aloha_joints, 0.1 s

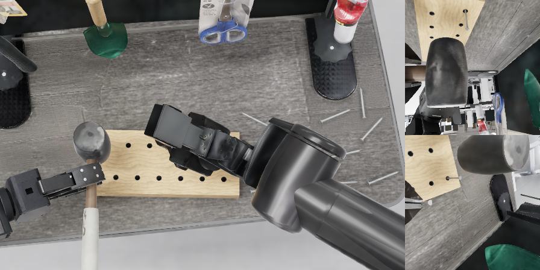R joints -31 -20 59 -86 -18 36 10, 486 35 91, 47 55 -69, 85 -49 19, 2. L joints -12 33 -12 -75 84 66 -21, 414 146 142, 29 -90 -33, -1 -34 94, 21. Camera 162 7 1112, 29 -3 -96, -11 -99 0
[-0.215, 0.577, -0.209, -1.316, 1.468, 1.159, -0.365, 0.20, -0.541, -0.357, 1.035, -1.498, -0.309, 0.636, 0.176, 0.02]

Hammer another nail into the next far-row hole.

[-0.215, 0.577, -0.209, -1.316, 1.468, 1.159, -0.365, 0.00, -0.409, -0.245, 0.953, -1.330, -0.344, 0.359, 0.084, 0.00]
